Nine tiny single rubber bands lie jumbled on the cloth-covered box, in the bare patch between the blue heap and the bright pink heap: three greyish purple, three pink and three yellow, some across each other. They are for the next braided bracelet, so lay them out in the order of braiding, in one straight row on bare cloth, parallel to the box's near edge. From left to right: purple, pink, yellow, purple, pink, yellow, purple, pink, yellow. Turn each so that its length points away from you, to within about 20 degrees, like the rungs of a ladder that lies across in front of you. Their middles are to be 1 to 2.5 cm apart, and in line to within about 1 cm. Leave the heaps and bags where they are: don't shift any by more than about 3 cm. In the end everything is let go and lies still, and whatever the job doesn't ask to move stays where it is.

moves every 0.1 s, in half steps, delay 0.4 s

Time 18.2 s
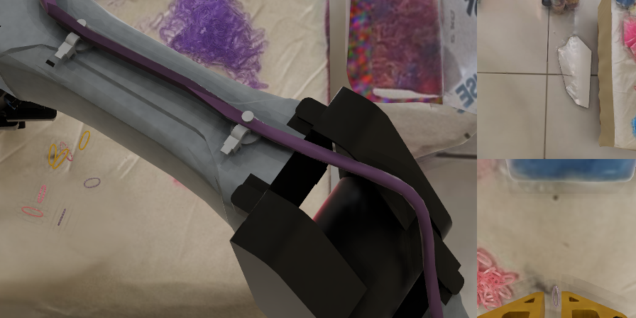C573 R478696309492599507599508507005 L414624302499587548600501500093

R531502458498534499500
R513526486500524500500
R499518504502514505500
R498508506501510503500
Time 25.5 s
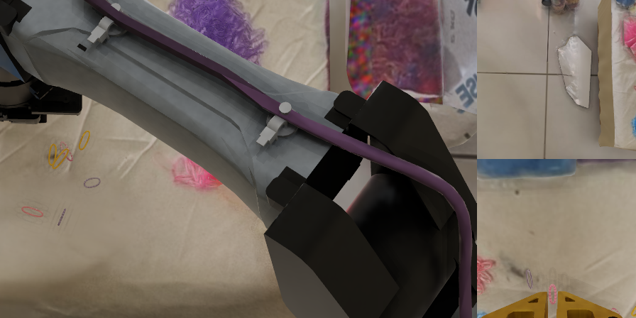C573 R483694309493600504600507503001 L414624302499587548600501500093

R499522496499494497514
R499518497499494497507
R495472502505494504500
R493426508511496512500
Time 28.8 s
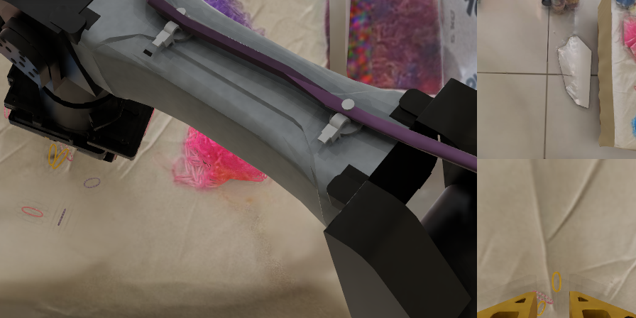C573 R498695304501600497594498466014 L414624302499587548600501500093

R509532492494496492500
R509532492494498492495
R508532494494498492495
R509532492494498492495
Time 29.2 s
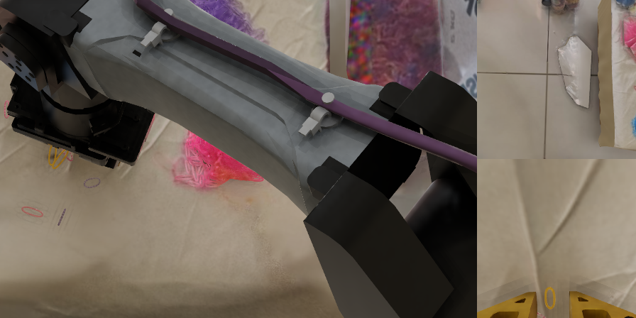C573 R499698303503600496594496466014 L414624302499587548600501500093

R513532492492498491495
R513532492493498489495
R518532491493498489500
R518532489493498489500
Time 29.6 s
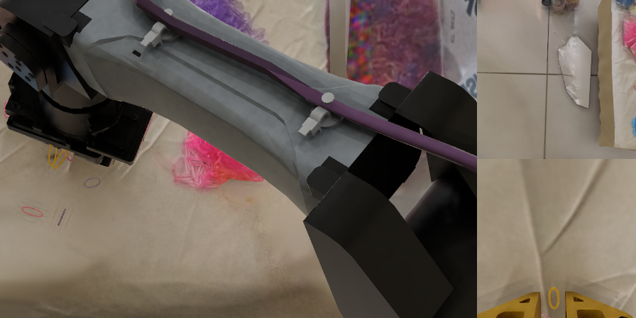C573 R498698303502600496594497466008 L414624302499587548600501500093

R518532489493498489500
R516526491493498489506
R515520493495498490500
R506474500504498501500
R498428506511498510500
R490424509509486503500
R485420512505474498500
R468432521507454498500
R461462522508438496500
R465504522508436494500
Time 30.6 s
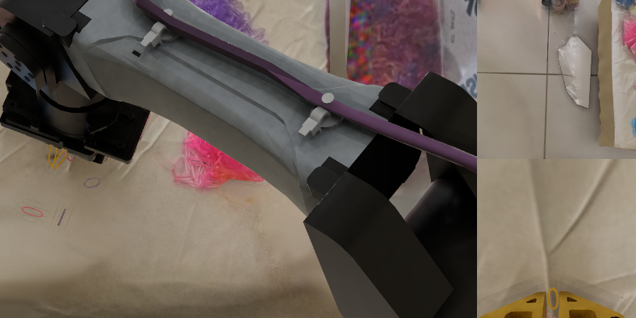C573 R497698304501600497594498466003 L414624302499587548600501500093

R464520524511440498500
R490534511508458496500
R503540503504472495500
R506532500504484495500
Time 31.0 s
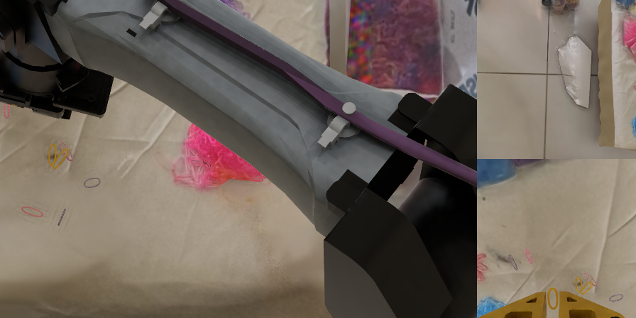C573 R488686309493600503598507484003 L414624302499587548600501500093

R504520501504488495500
R498508506505490498500
R497504508505492498500
R498504506505492498500
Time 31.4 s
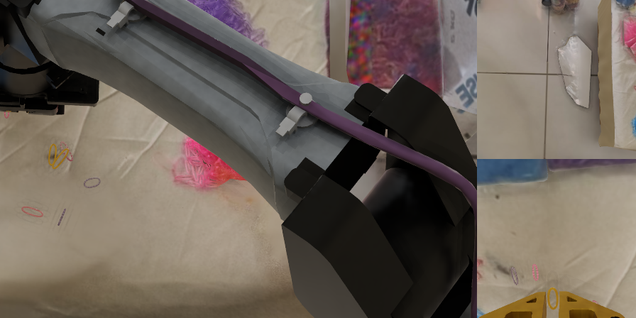C573 R487692310495600502600505501003 L414624302499587548600501500093

R498504506505494498500
R498504506505494498500
R498504506505494498500
R498504506505494498500
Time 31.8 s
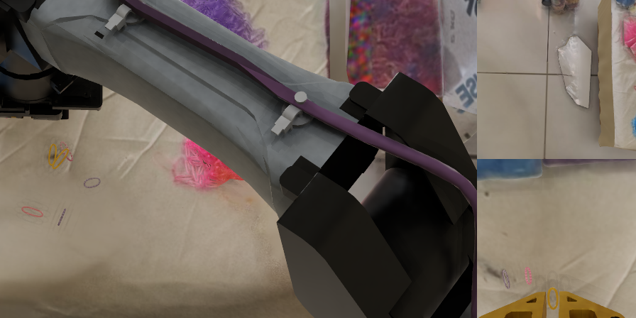C573 R487693309495600502600505503003 L414624302499587548600501500093

R498504506505494498500
R498504506505494498500
R499504504
R501504504
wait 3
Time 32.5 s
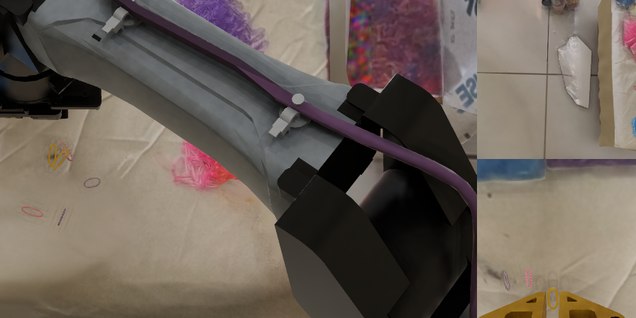C573 R487694310496600504600504505003 L414624302499587548600501500093

hold
R502516501499500497500
R503530499497500497500
R503534497496500494500
R506532496496500494500
R506526494496500494500
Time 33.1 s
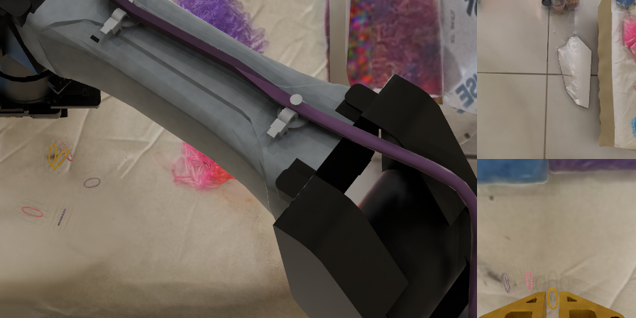C573 R487694310496600505600503506003 L414624302499587548600501500093

R506520496
R506518496497500497514
R506516496497500497506
R499470502504500506500
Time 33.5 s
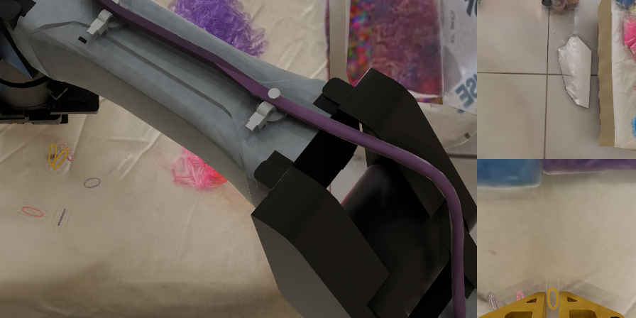C573 R487698310499600503600501506003 L414624302499587548600501500093

R496426505511502512500
R500402500507492511500
R506380496506480508500
R522398480502452501509
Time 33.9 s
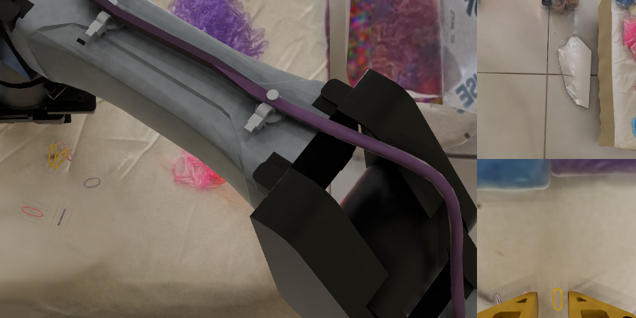C573 R486698310498600504600502506010 L414624302499587548600501500093

R538426464496428492509
R539446460499398491505
R533460460503376492500
R531462460503360497500
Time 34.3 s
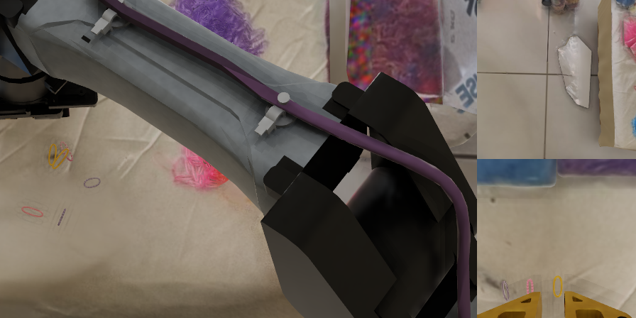C573 R486694310497600505599503512010 L414624302499587548600501500093

R528454461506352502500
R525446464508348507500
R519446469509346511500
R514448473511358512500
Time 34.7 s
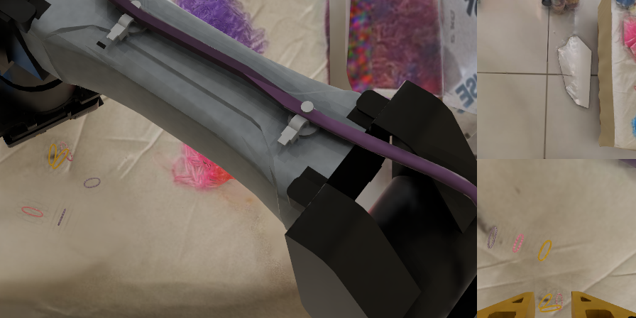C573 R491693306501600502583498556016 L414624302499587548600501500093

R510454476509370511500
R504460482509400511500
R499464489507426511500
R498494493504454508500
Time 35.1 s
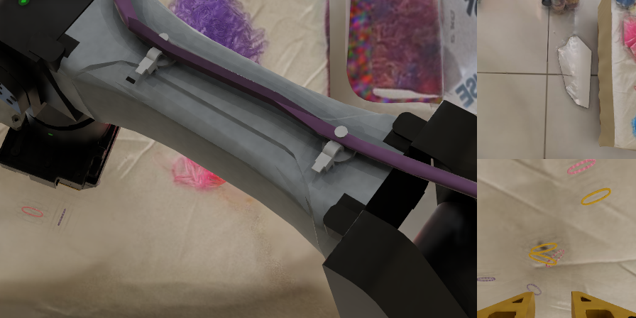C573 R497692299502600500526499597016 L414624302499587548600501500093

R500522494499474504500
R500516494499486504500
R497504497499494504500
R495498496
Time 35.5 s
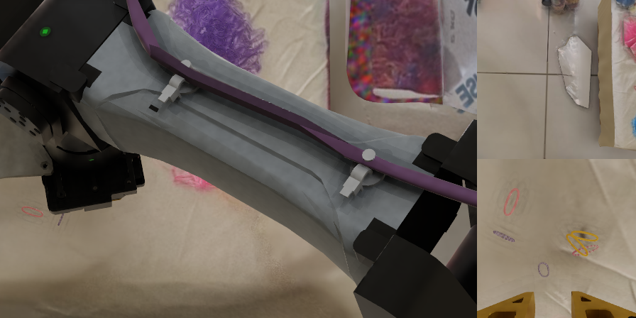C573 R500692296501600501478499598016 L414624302499587548600501500093

R498496495
R500496494
R500496494
R500496494
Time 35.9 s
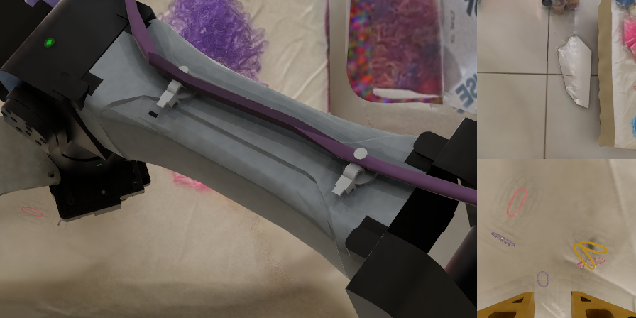C573 R500695296501600502470499595016 L414624302499587548600501500093

R500496494
R500496494
R500496494
R500496494
R500496494
R501496496
R501504492496496501506
R498510489493494502506
R499514489492494499500
R498518489492496499500
R499524489492498497500
R502528488491498497500
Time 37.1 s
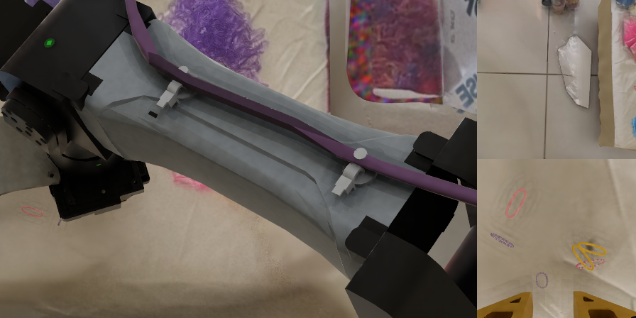C573 R500695296500600502469499595020 L414624302499587548600501500093

R502530488491500497500
R502532488491500497500
R502532488491500495500
R504534489491500495500
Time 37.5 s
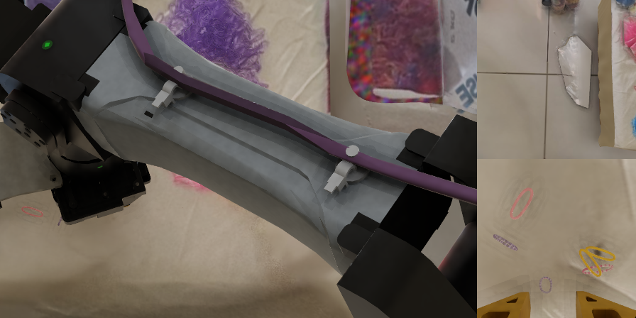C573 R500697296502600500468500595022 L414624302499587548600501500093

R505538487489500494500
R507544486488500492500
R507544486488500492495
R507544486488500492495
